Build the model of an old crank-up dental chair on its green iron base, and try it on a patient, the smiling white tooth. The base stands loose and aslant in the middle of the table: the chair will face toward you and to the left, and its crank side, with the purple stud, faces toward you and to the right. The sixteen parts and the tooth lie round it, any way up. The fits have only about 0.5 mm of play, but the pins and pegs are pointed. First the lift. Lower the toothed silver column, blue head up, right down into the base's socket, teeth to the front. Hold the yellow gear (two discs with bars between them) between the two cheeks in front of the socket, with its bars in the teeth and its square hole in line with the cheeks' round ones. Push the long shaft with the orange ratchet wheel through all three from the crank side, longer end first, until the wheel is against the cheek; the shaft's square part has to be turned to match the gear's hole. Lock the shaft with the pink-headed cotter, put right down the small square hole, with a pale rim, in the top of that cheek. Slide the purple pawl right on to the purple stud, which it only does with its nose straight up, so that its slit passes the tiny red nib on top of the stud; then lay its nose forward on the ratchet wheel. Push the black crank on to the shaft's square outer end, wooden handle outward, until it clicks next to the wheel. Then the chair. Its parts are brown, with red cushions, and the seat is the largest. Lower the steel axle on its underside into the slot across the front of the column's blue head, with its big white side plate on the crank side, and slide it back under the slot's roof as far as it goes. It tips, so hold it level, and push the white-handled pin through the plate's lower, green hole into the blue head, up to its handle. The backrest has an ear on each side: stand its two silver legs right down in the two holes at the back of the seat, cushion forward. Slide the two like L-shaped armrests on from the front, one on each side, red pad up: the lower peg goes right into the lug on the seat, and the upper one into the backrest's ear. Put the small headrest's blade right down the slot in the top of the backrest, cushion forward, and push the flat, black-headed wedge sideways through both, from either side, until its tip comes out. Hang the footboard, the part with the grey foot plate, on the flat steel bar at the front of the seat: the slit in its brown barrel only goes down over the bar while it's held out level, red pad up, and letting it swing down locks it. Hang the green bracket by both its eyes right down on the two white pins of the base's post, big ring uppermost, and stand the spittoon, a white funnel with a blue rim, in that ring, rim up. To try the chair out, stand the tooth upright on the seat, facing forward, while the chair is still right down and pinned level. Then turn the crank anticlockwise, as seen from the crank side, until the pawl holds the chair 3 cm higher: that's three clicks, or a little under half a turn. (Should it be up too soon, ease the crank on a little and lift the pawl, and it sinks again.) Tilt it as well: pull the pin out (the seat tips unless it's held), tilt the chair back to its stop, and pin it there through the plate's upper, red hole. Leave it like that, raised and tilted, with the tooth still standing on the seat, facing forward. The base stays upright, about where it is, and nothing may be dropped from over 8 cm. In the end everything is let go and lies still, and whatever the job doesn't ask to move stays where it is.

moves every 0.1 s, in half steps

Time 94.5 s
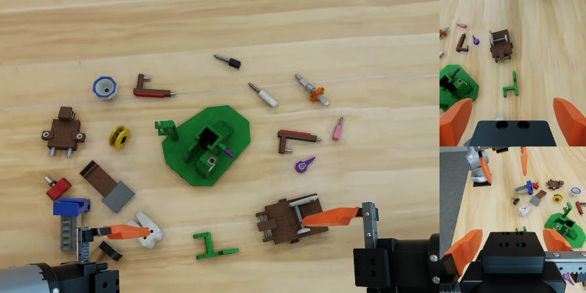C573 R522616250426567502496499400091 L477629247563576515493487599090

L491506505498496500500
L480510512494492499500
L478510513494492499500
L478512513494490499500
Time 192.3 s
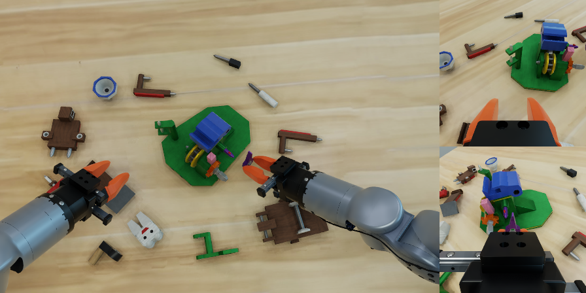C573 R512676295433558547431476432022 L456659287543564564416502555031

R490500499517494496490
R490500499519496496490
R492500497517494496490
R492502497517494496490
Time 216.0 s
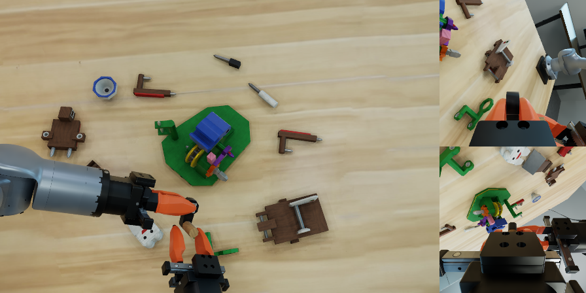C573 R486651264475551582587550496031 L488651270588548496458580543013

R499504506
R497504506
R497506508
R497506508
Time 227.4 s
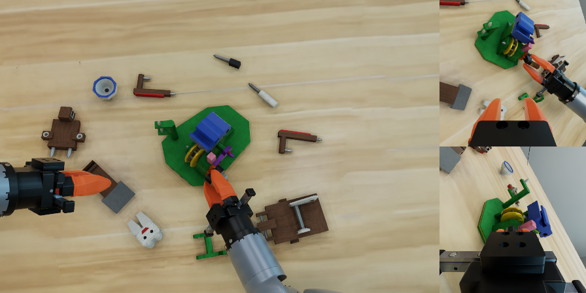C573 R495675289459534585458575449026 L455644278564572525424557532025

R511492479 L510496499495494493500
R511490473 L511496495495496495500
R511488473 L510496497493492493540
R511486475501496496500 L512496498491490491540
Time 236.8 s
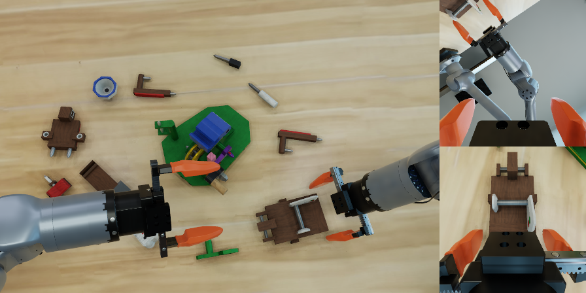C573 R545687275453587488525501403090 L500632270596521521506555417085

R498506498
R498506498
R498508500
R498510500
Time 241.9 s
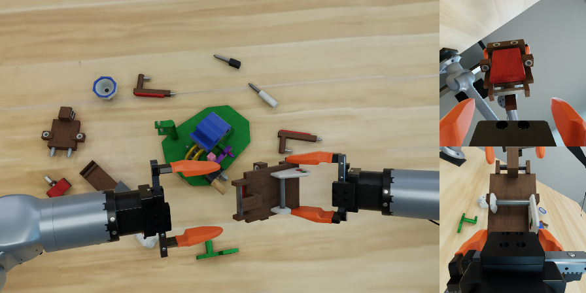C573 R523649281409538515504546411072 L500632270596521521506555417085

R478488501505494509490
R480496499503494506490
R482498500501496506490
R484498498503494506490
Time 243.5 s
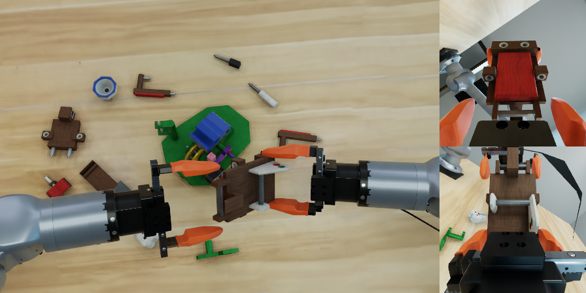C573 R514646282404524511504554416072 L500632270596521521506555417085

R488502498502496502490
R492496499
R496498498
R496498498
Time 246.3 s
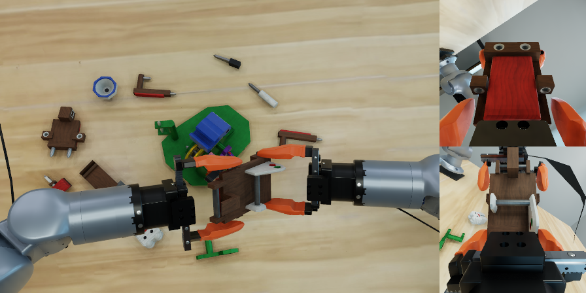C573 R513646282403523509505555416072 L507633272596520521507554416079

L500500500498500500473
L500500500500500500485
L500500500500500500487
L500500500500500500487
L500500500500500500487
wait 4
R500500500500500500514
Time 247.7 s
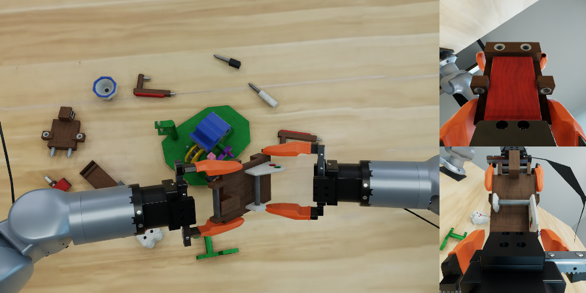C573 R515645281403523508506554416083 L507633272596520520507554416072

R532492504496504499500
R531494506494506499500
R524494505496506499500
R519502512487512494460 L496500501506500503490
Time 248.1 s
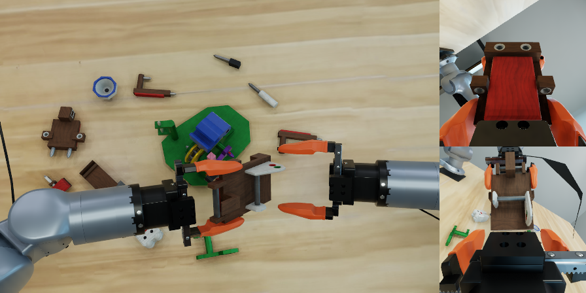C573 R521645282404525511503550413076 L507633272596520520506554416072

R518506520477520491460 L492500501511498505490
R515506526483520494462 L490496503515498506490
R511510526486516496481 L492498501517500506490
R509514525484516496493 L494498503517500506490
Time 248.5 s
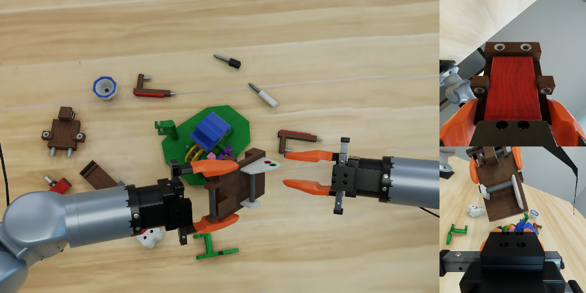C573 R523647287407532519494538408032 L506634272595522524504564423072

R508510519488512497500 L496500501512500503490
R506510519490510497500 L496498501510498503490
R507512525490512497500 L494502501513498506490
R507516525488514497500 L496500501515500506490
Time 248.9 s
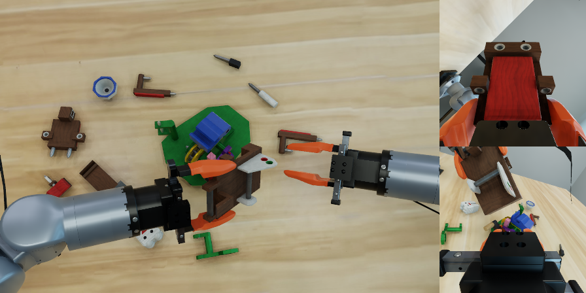C573 R524650291410536525486531406032 L505634273593524527502571430072

R507518525488514497500 L496500501513500506490
R504516519490510497500 L496498501511500505490
R504516519492510497500 L496498501511500505490
R503516523492510497500 L496498503514500504490
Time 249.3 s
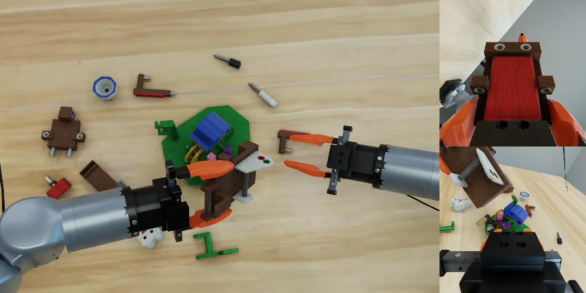C573 R525653296413539529479525405032 L504635274592525529499577436072

R503518523490510499500 L496498503514500504490
R505518523490512499500 L496500503511500505490
R505518525492512497500 L496500501511500505490
R503514521494508497500 L498498502510500503490
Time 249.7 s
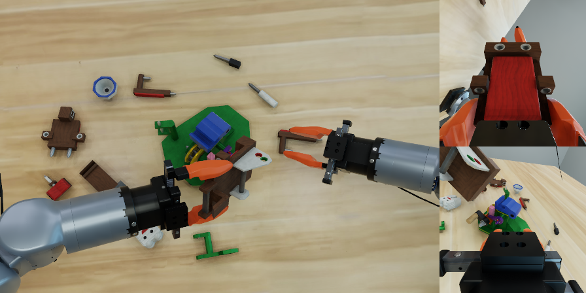C573 R526656300416542533472520406032 L503636275591526531496582443072

R501516520492508497500 L496500501510500503490
R503520523492510499500 L496500503511500505490
R503520523494510499500 L496500503511500505490
R505522523492512497500 L498498504511500505490
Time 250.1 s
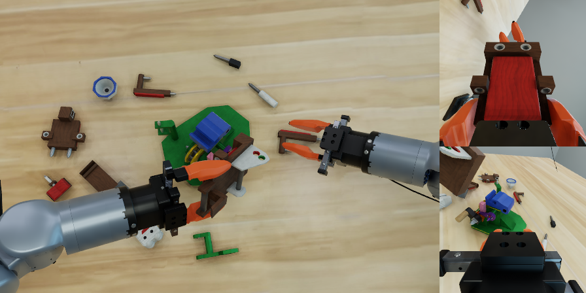C573 R527660305419545537466515407032 L502637275590528533492586449072

R503518523492510497500 L496498503509500505490
R501518522492510499500 L496498503510502503490
R502514516494508499500 L498498504508500503490
R500514514496506498500 L496500503508500503490
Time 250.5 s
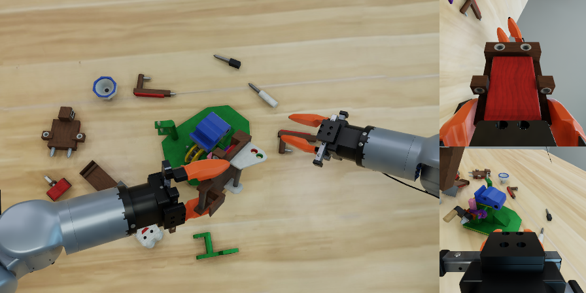C573 R527663309422548540460512409032 L501637276589529534489589455072

R501518520494510497500 L496500503509502505490
R501520522492512499500 L495500505509500505490
R501520522494510499500 L495498505512500503490
R501520522494510497500 L498498504512500503490
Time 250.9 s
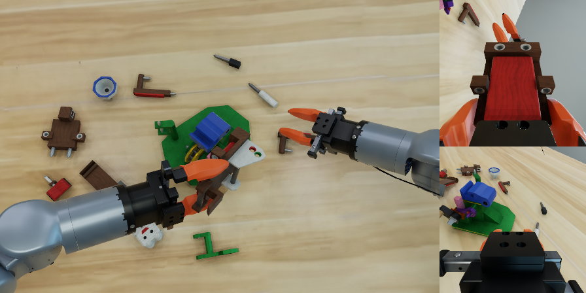C573 R528667314426550544454509412032 L501638277588529536485591462072

R501520522494510497500 L496502503509500505490
R500516516496508499500 L496502501507500505490
R502516518496510499500 L496500503509500505490
R501520520494510499500 L496500503511502505490
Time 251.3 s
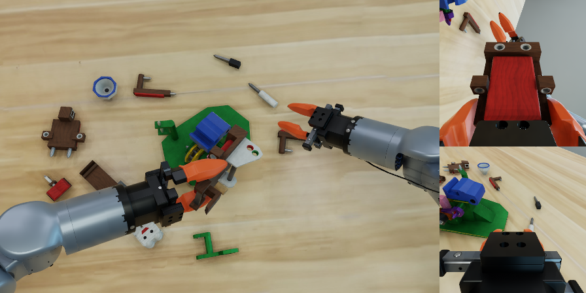C573 R528670318429553547448506415032 L500639278587531538481593468072

R499520522494510499500 L495500505509500505490
R499520522494512497500 L495502507509500505490
R499520520494512497500 L495500505511500505490
R499520520494512499500 L495500507511500505490
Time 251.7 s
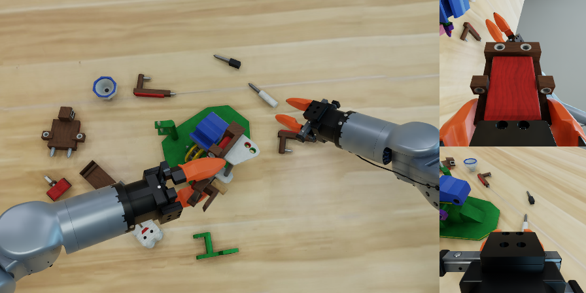C573 R528674323434555551441503420032 L499640279586532540477594475072

R500514514496508499500 L498500502506502503490
R498514514496508498500 L496502503507500505490
R500518518496512498500 L493504507513500510490
R498522518496512499500 L495504507515502510490
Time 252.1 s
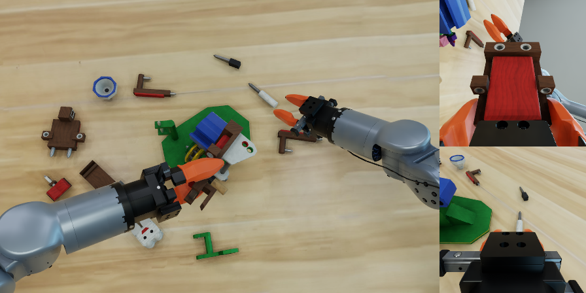C573 R528677326439557554435502424032 L498641280584533542471594482072

R498522518494514499500 L495500507515502508490
R498516514496510498500 L495500505509500505490
R495516511498506498500 L493504507513500508490
R494522515496508499500 L491508511519502512490
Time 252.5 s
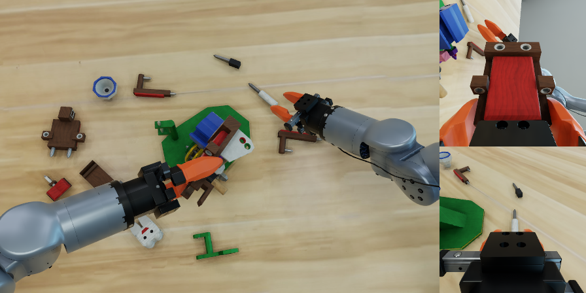C573 R527681329443559557430501429032 L496642282583534545465594493072

R494524515496508499500 L493508511518504514490
R497514508 L490512515522504517490
R500504502 L487512521528502520490
L485514520527502522490
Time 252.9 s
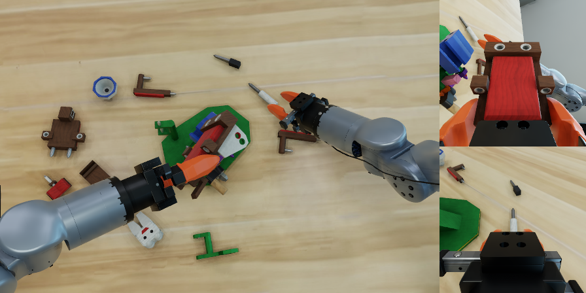C573 R526683331445560558428500430032 L494645286579537549452587511072

L488516515527506522490
L490516517525506523490
L488516519525504523490
L490512517527506524490
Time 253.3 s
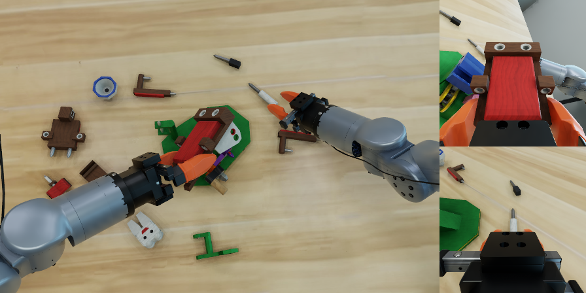C573 R526683331445560558428500431032 L491648290574540554439573530072

L490516515525506523490
L495510507512502514490
L497508508512504514490
L495508511520506521490
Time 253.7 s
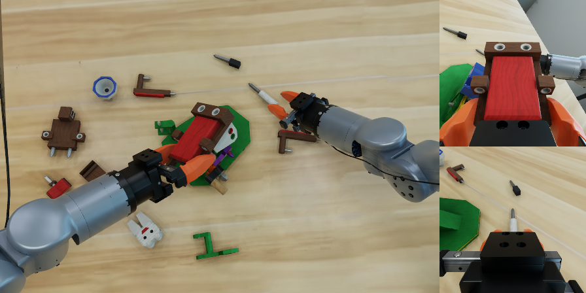C573 R526683331445560558428500431032 L489650292570543557431559542072

L495508509514502514490
L497506508514504514490
L495512507518506518490
L497508508514504516490
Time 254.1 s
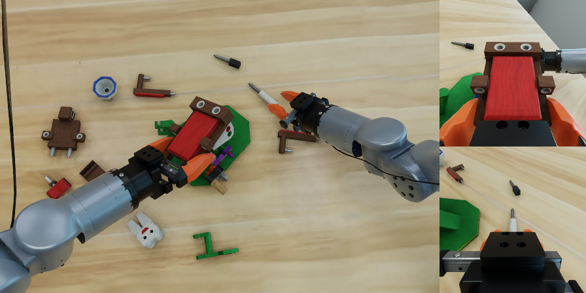C573 R526683331445560558428500431032 L488652294567544560426545550072

L497508506512504516490
L499506508514506516490
L497508508514506516490
L498506504509504509490
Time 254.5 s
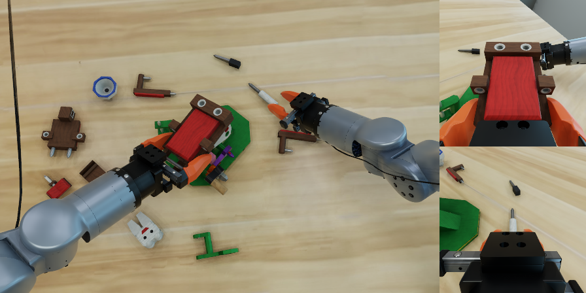C573 R526683331445560558428500431032 L487654296564545562424531557072

L499504504507502509490
L499506504510504515490
L499504506514506516490
L499504504511504511490
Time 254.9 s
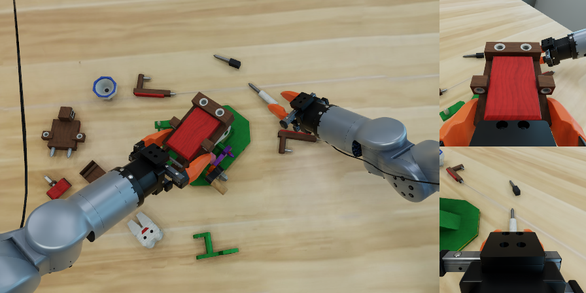C573 R526683331445560558428500431032 L487655297561546564423518561072

L499508504509504511490
L499508504510504513490
L499506506510504513490
L502502502507504509490
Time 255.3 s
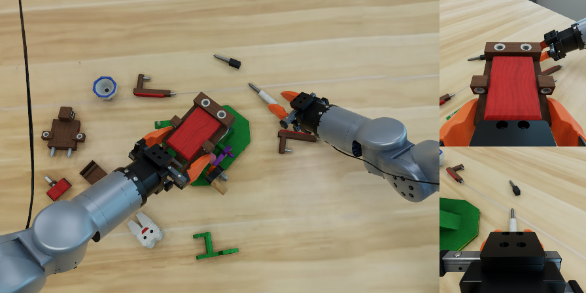C573 R526683331445560558428500431032 L486656298559548565423507564072

L500504502503502506490
L501506504503502506490
L501508504505502505490
L502506502503502504490
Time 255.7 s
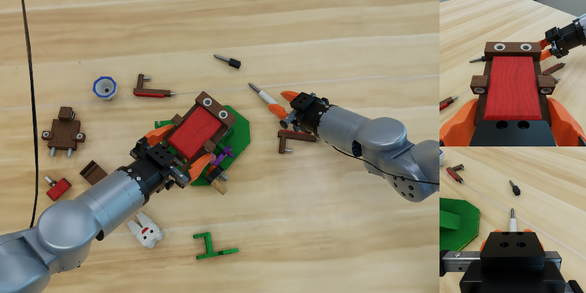C573 R526683331445560558428500431032 L486658299558548566424502565072

L500506500
hold
hold
hold
L500502500
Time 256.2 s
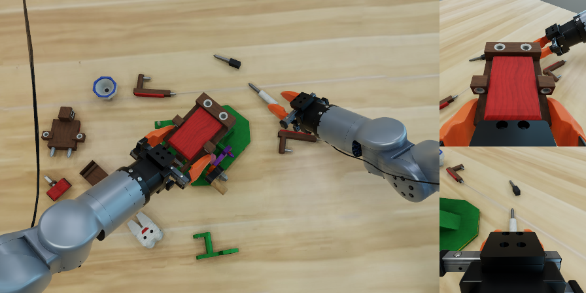C573 R527683331445560558428500431032 L487658299558549566424501565072

L498506500498498502490
L498512498
L502510500
L500514500
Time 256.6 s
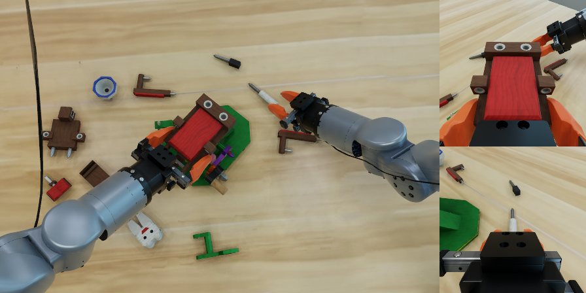C573 R527683331445560558428500431032 L487660299557549566424501565072

L498516498
L498518498
L498518500
L498516500
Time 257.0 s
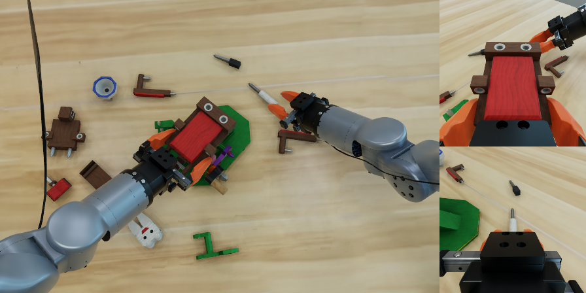C573 R527683331445560558428500431032 L487663299557550566424501565072

L500514500
L500512500
L500512500
L500510502
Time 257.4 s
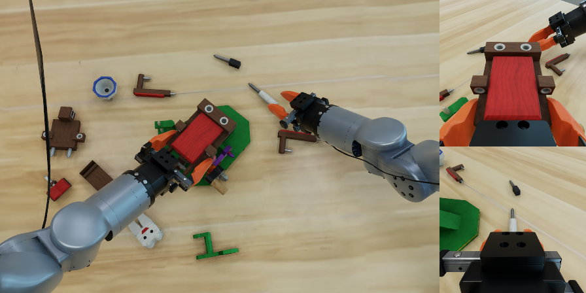C573 R527683331445560558428500431032 L487665299557550566424501565072

L501508504
L503506504
L505504507
L505502507
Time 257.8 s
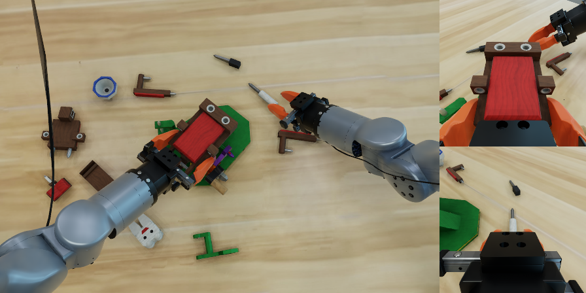C573 R527683331445560558428500431032 L488666300557550566424501565072

L505500507
L505500509
L505500509
L505498509
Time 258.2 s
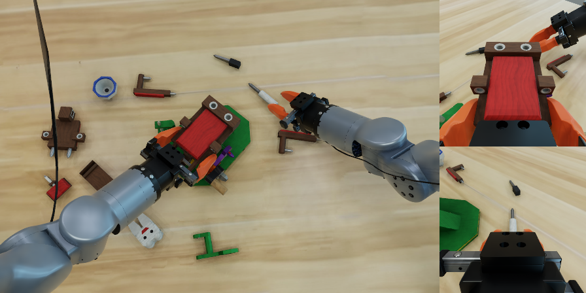C573 R527683331445560558428500431032 L489666302557550566424501565072

L503498504
hold
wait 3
R498506502
R494510503
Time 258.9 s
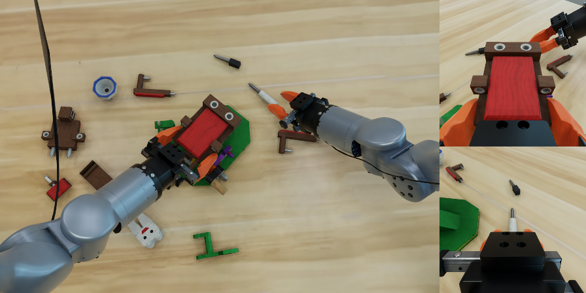C573 R526684331445560558428500431032 L489666302557550566424501565072

R493512505502500500500
R492510503
R494510499
R494506499
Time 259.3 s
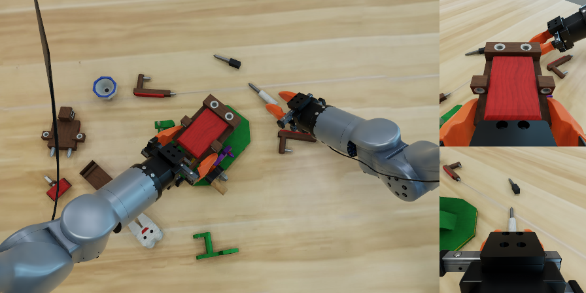C573 R526686332445560558428501431032 L489666302557550565424501565072

R494506501
R492506503
R492508503
R494508503
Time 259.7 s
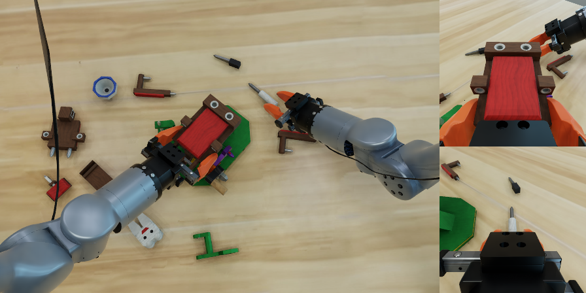C573 R525688333445560558428501431032 L489666302557550565424501565072

R494506501
R494504501
R494504503
R494506503
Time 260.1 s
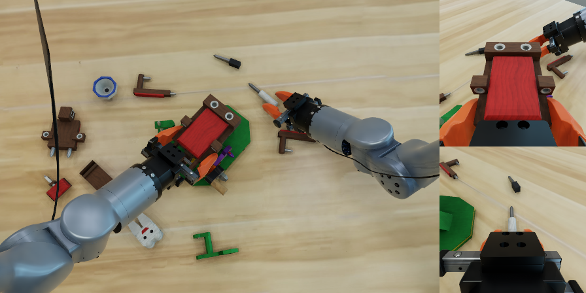C573 R524689333445560558428501431032 L489666302557550565424501565072

R492508503
R492508503
R494504499
R496500499502500500469
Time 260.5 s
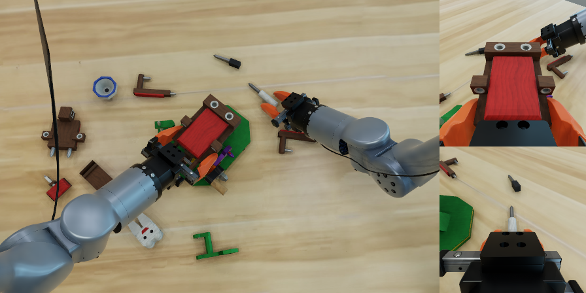C573 R524690334445560559427501431024 L489666302557550565424501565072

R496500498500500500469
R497502496500498500484
R496500498500498500489
R498502498500500500489
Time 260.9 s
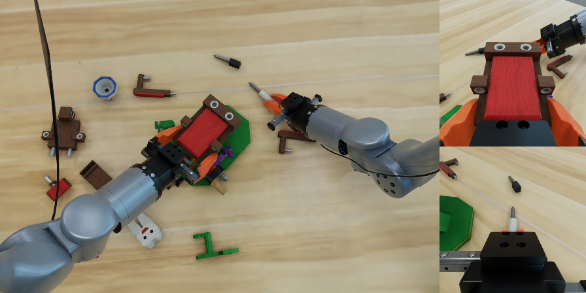C573 R523690334445559559428501431012 L489666302557550566424501565072

R498500498500500500489
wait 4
R500488500
R500476500
R499470504
R497472496
